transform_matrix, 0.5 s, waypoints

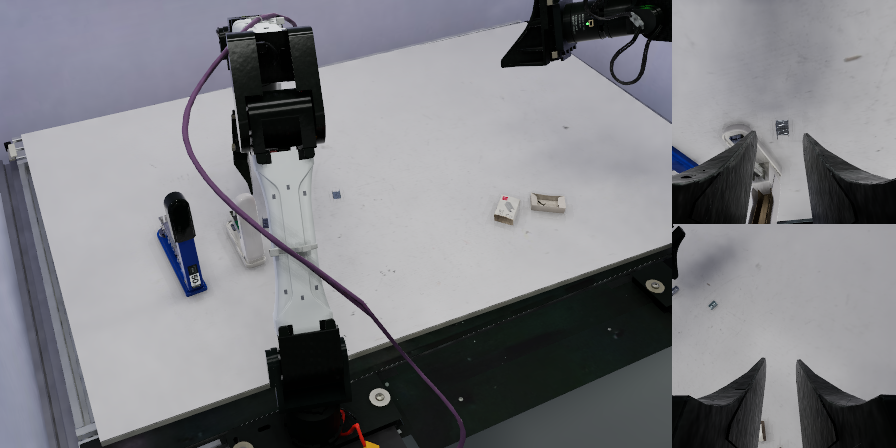R 354 -189 212, 72 59 -36, 52 -81 -27, 25. L 415 213 52, 11 -3 -99, -34 -94 -2, 35. Camera -425 479 755, 67 -31 -67, -42 -91 0
right matrix: 0.449 0.523 0.724 0.354 -0.003 -0.810 0.586 -0.189 0.893 -0.266 -0.362 0.212; gripper: 0.025
left matrix: 0.933 -0.342 0.113 0.415 -0.342 -0.939 -0.025 0.213 0.115 -0.015 -0.993 0.052; gripper: 0.035

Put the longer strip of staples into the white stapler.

right matrix: 0.449 0.522 0.725 0.354 -0.002 -0.811 0.586 -0.189 0.894 -0.265 -0.362 0.212; gripper: 0.026
left matrix: 0.935 -0.354 0.006 0.394 -0.354 -0.935 0.006 0.217 0.004 -0.008 -1.000 0.038
